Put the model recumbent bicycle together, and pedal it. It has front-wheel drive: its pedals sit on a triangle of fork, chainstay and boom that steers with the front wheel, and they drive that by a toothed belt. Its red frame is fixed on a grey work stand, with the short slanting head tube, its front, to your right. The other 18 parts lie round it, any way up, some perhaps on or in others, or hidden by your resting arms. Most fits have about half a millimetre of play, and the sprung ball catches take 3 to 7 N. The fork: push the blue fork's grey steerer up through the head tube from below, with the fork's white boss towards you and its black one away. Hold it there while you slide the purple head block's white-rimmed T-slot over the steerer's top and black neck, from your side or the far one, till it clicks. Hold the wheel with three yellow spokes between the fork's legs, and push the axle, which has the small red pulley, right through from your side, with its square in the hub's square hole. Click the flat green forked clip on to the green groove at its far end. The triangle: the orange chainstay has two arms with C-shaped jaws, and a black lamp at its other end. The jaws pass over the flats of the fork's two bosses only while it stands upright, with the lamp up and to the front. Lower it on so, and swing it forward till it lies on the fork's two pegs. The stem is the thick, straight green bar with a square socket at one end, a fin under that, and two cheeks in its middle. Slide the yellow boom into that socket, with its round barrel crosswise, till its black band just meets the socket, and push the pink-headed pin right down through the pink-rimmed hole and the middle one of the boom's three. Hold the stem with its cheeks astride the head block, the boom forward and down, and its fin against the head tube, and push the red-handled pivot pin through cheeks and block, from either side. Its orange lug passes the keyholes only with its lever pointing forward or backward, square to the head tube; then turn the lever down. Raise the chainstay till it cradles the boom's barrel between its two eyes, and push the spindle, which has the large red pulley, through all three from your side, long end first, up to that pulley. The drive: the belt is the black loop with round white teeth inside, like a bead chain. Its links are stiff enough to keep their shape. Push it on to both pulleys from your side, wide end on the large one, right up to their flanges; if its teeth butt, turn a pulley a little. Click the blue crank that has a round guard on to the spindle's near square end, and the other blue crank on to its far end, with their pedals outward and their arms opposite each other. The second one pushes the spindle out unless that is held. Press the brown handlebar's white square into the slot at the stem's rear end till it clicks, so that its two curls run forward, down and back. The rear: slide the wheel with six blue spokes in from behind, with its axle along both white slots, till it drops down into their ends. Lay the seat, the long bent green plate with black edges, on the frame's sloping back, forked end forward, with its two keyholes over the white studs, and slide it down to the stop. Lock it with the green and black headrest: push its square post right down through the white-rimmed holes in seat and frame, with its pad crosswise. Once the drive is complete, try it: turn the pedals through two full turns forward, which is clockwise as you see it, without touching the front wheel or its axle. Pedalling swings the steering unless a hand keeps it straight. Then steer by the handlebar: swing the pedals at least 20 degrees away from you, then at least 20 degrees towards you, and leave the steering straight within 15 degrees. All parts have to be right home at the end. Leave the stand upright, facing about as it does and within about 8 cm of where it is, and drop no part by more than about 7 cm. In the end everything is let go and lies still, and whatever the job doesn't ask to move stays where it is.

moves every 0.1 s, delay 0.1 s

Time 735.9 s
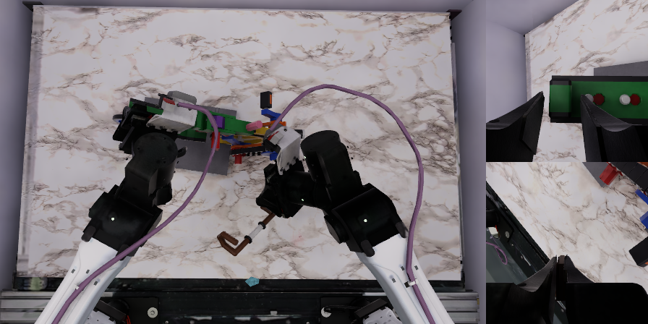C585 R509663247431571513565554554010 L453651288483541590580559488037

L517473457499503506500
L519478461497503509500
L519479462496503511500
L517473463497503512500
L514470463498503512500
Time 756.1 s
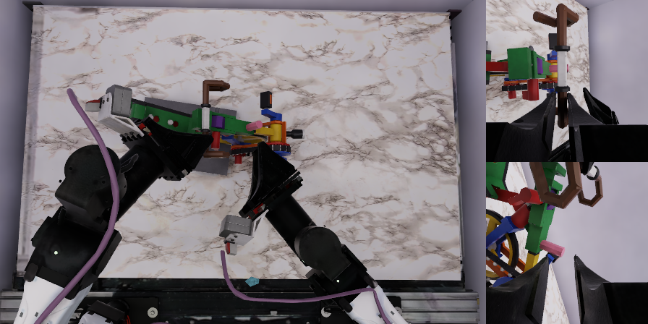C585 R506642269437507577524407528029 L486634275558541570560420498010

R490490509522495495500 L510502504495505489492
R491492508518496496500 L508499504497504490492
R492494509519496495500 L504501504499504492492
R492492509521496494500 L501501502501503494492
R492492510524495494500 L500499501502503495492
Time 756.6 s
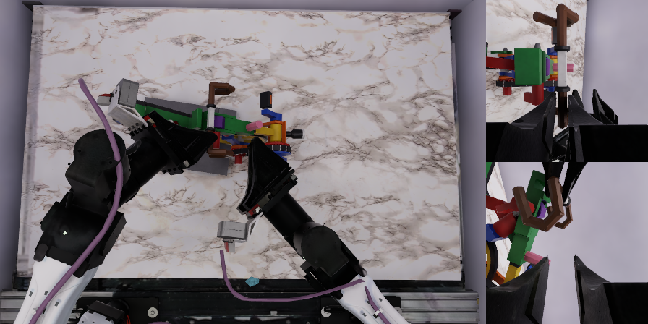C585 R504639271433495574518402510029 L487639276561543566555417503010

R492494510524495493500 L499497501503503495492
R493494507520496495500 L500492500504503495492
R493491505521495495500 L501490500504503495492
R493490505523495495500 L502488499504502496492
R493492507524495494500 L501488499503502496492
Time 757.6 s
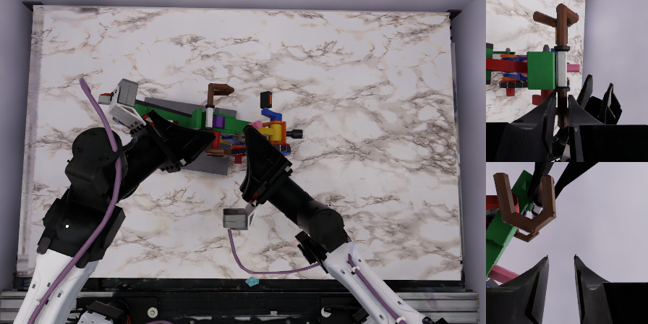C585 R501636275425477562506404471029 L486641276564541565553415502010

R497499502504500500500 L501492498
R498501503 L500494498
R498502504 L500496498
R498502503
R499499502
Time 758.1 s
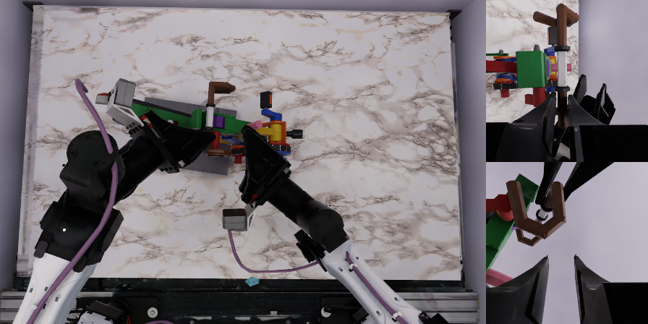C585 R501637275424475560506405468029 L486638276565538566551414499010

R500496501
R500496501 L500502500
R500497501
R500498501
L500502500
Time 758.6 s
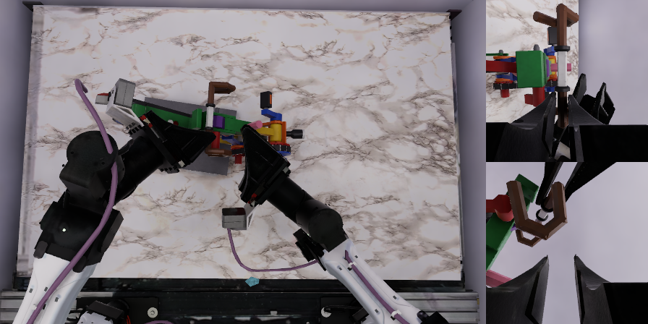C585 R500635275425474560506406467029 L486638276565538566551414499010

hold
L500502500
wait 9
L499503501
L498504501499499501492
L497506501
L496507501498499502492
L496507501499499503492
L495506502499499503492
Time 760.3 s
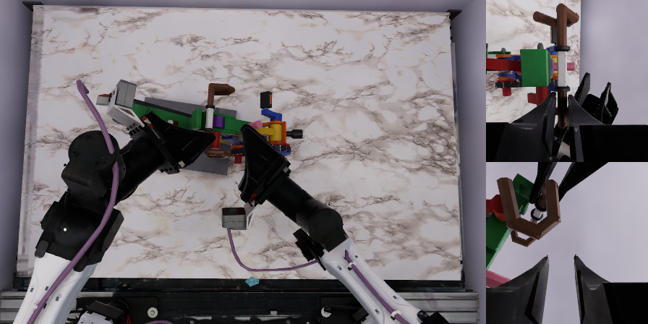C585 R500635275425474560506406467029 L486639275565540565552415500010

L495504503
L496503503
L496502503
L497501503
L497501503
L497501503
L497501503
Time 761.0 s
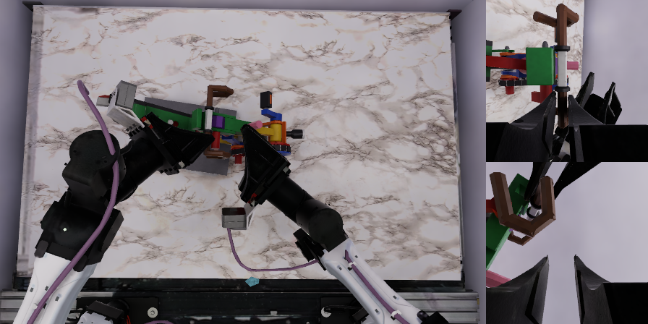C585 R500635275425474560506406467029 L486640275564541565553415501010

L498501502
hold
hold
hold
hold
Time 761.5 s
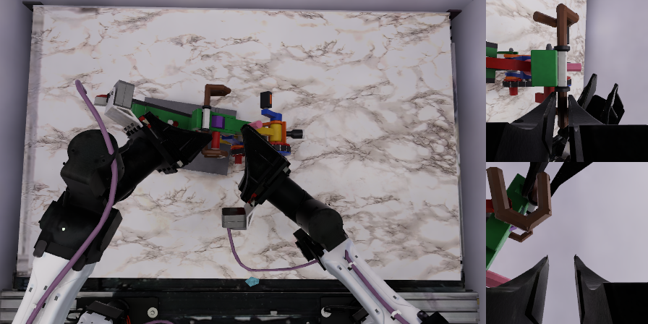C585 R500635275425474560506406467029 L484641276563542566554416501010

hold
L500500501
hold
L499501502
L498502502
L498503502
L498504501
L499504501
L499504501
L499504501
L499504501
L499504501
L499504501
L499504501
L500504501
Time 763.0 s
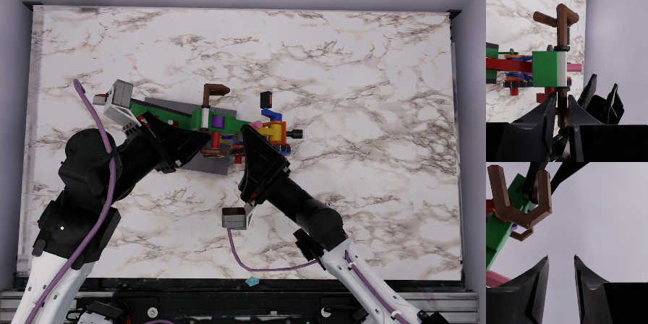C585 R500636275425474560506406467029 L484641276563541566554416501010

L500503500
hold
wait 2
L499503500
L498506500499499501492
L497508499
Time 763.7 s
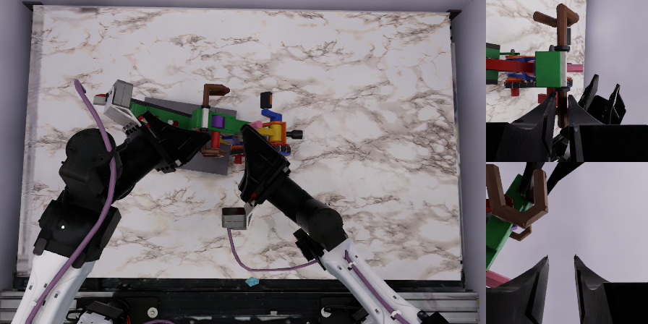C585 R500636275425474560506406467029 L484641276563541566554416501010

L496511498497498502492
L495513498496498502492
L494516497495498503492
L494516497494498503492
L493519497494498503492
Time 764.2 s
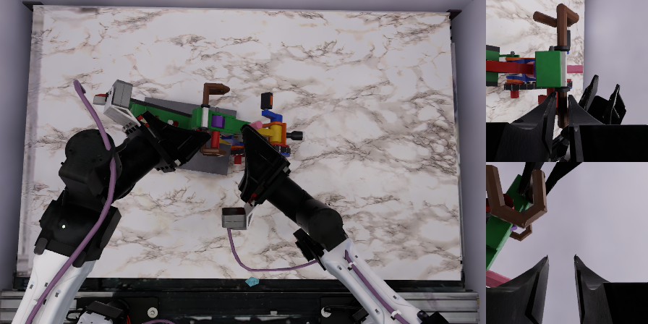C585 R500636275425474560506406467029 L484642276564540566553415500010

L491521497493497504492
L491522497493497504492
L490525497492497505492
L489528496491496505492
L489528496491496505492
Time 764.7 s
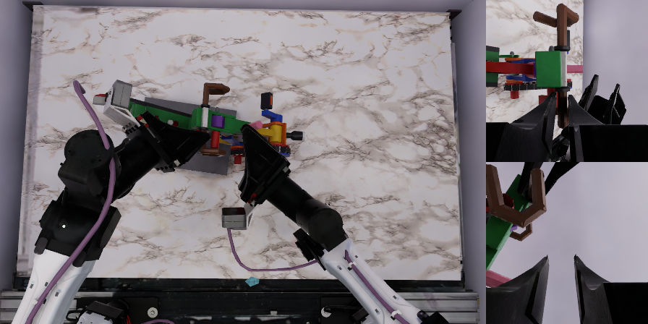C585 R500636275425474560506406467029 L484642276565539566552415499010

L488529496490496506492
L487531496490496506492
L487531496489496506492
L488531496489496506492
L488530496489495506492
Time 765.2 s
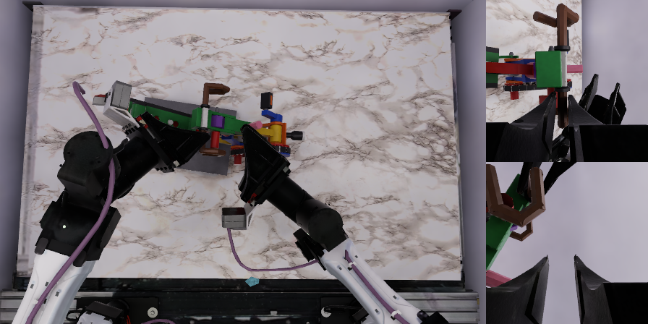C585 R500636275425474560506406467029 L484642276565537566552414497010

L488530496489495507492
L488530496489495507492
L487530496489495507492
L488530496489495507492
L488530496489495507492
L488530496489495507492
L487530496489495507492
L486532495487495507492
L485533494484495509492
L484536493483495509492
L483537493483495509492
L483538494483494509492
L487533493485496508492
L486536493485495508492
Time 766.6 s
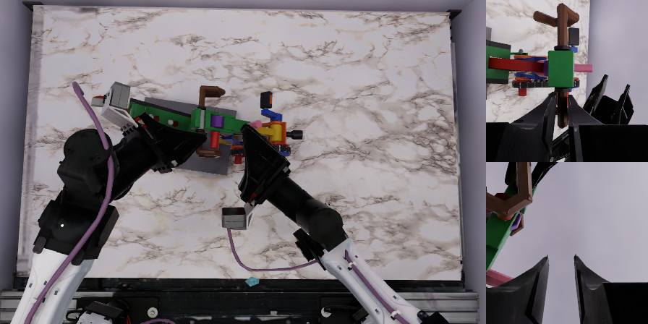C585 R500636275425474560506406467029 L482644276563542565554416502009

L485538493484495509492
L484540492483494509492
L483543492482494509492
L483543492482494509492
L483543492482494509492
L483543492482494509492
L483543492482494509492
L483543492482494509492
L483543492482494509492
L483542492482494509492
L483542492482494509492
R503486494501504504500 L488531494487496507492
R505473487502509509500 L492520496491497504492
R508464481503513514507 L497507497496499501492
R509456472504515517507 L503495499501501498492
R515455469503516520509 L502496499
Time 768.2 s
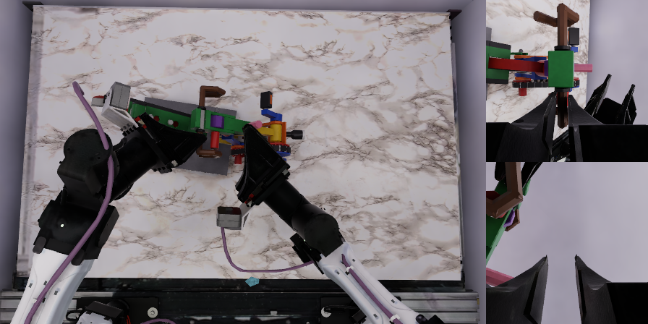C585 R500632273432470567509406467035 L482644276563542565554416501009

R522460470501518521500 L502496499
R526471472498518521500 L501497499
R528482474496518520500 L501497499
R528496475493518519500 L501497499
R528504475491518518500 L501497499
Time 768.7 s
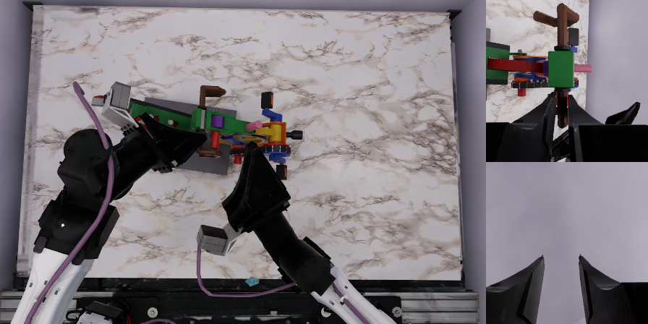C585 R504623265452460578519408465039 L482644276563541565554416501009

R528513475488518517500 L501497499
R527518475487518516500 L501497499
R528526475486518514500 L501497499
R527533476485518511500 L501497499
R524540477485517507500 L501497499
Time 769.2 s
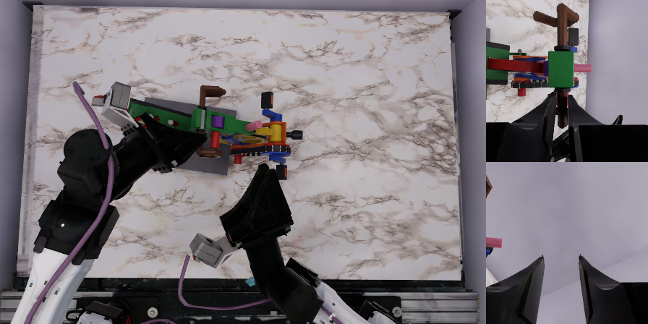C585 R510631257479469593525407474039 L482644276564541565554416501009

R521544479485516504500 L501497499
R516538483488512502500 L500497499
R513543485489511498500 L500497499
R511548486489510495500 L500498499
R508543487490508494500 L500498499
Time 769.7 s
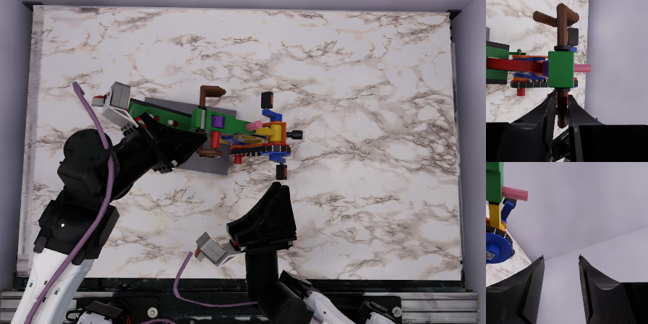C585 R516642252495481598523404483039 L482644276564541565554416501010

R507545489490507491500 L500498499
R508545490490506489500 L500498500
R506539492492504489500 L500498499
R504543494492502485500 L500498499
R503540496492501484500 L500498499
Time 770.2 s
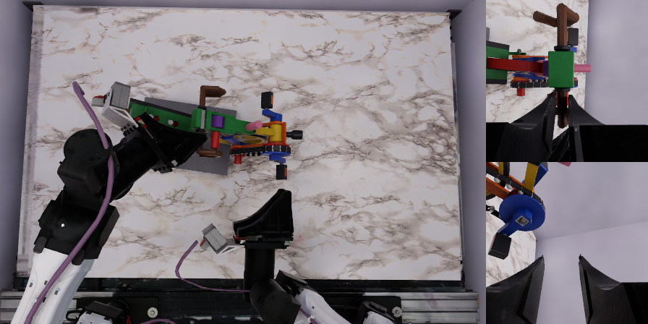C585 R520657250506493600511401492039 L482644276564541565554416501010

R502534496493500486500 L500498499
R502532498494499486500 L500498500
R502528499495498488500 L500498500
R503528500495498488500 L500498500
R503522500496498490500 L500498500
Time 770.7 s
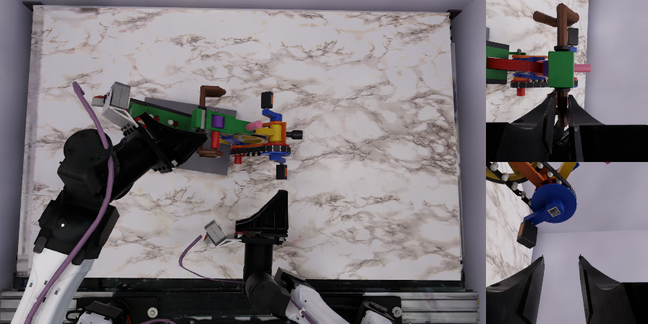C585 R520667250506498600497400499039 L482644276564541565554416501010

R502518501496498491500 L500498500
R503516501496498491500 L500498500
R503517502496497491500
R503518502496497491500 L500498500
R502519502496497490500
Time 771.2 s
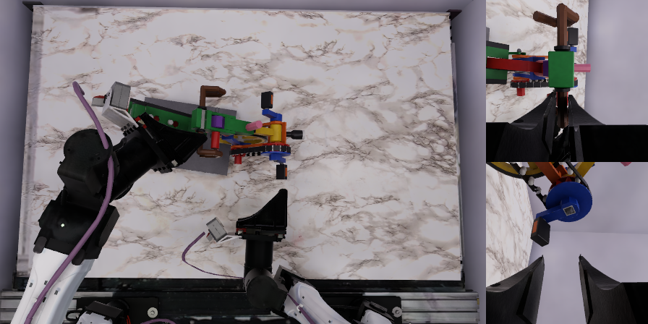C585 R521670251508501600492400501039 L482644276564541565553416501010

R501519502495496490500 L500498500
R500516500496496492500
R500513499497496493500
R500510499497496495500
R500510499498497495500
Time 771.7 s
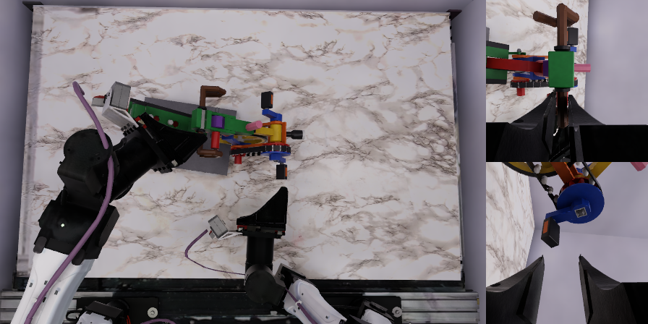C585 R521672251507502600488401503039 L482644276564541565553416501010

R500509499498497495500
R501508499498497496500
R501506499498497497500
R500503499499498498500
hold
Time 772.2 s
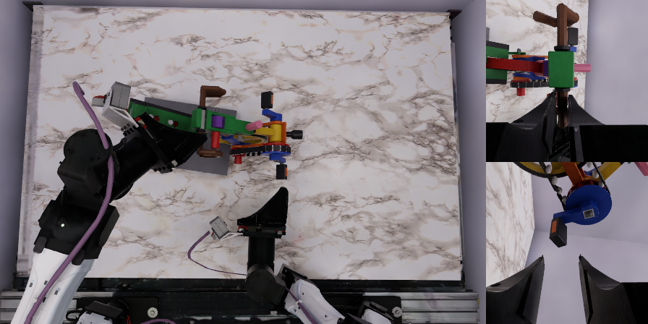C585 R521675251505504600483402505039 L482644276564541565553415501010

hold
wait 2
R500500507
R499502514501500502500
R499502518
R496503518502500503500
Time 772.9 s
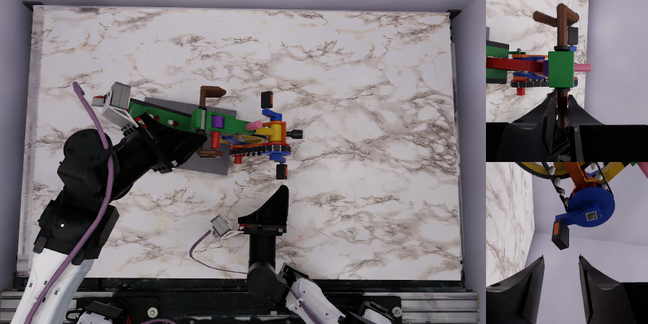C585 R523676253505505600482402506039 L482644276564541565553416501010

R493499516502499504500
R491496513503498505500
R493494512503499505500
R494494512503499505500
R494494512503500504500
